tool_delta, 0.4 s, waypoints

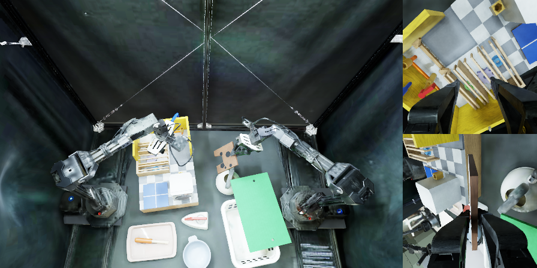R 142 1010 401, -69 71 -16, 71 70 7, 8. L -152 983 424, 9 100 -4, -45 0 -89, 40. Camera 1244, 0 90 44, 100 0 0

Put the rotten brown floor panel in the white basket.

R342483518449485495492 L500500500500500500501
